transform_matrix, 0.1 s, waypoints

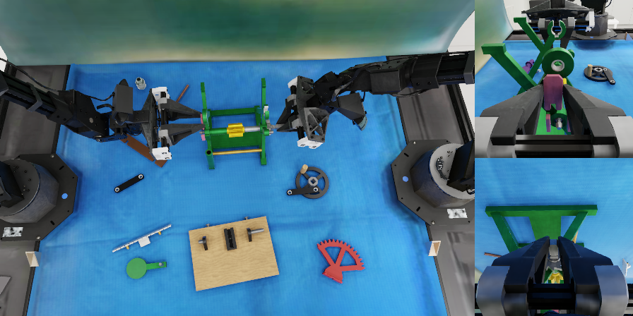R 131 -116 86, -3 48 -88, -100 -5 0, 8. L 126 77 136, 5 -100 0, -100 -5 -3, 19. Camera -207 3 771, 36 -1 -93, -3 -100 0
right matrix: 0.038 -0.999 -0.025 0.131 -0.875 -0.046 0.483 -0.116 -0.483 0.004 -0.875 0.086; gripper: 0.008
left matrix: -0.028 -0.998 0.055 0.126 -0.004 -0.055 -0.999 0.077 1.000 -0.028 -0.002 0.136; gripper: 0.019

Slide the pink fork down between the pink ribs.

right matrix: 0.033 -0.999 -0.026 0.131 -0.869 -0.041 0.493 -0.112 -0.494 0.006 -0.870 0.088; gripper: 0.000
left matrix: -0.013 -0.999 0.046 0.120 -0.004 -0.046 -0.999 0.078 1.000 -0.013 -0.004 0.133; gripper: 0.005
